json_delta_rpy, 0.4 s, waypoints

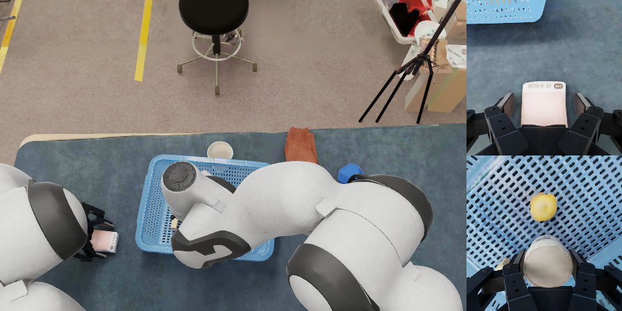R 374 142 39, 0 -1 -100, -70 -72 0, 50. L 334 382 22, -7 -53 -85, -99 12 0, 72. Camera 42 30 1137, 44 1 -90, 0 -100 -1

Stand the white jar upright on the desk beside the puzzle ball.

{"right": {"position": {"x": -0.9, "y": -0.8, "z": 2.3}, "grip": 0.12}, "left": {"position": {"x": -0.2, "y": 2.3, "z": 1.1}, "rotation": {"roll": 0.0, "pitch": 0.0, "yaw": 0.3}}}
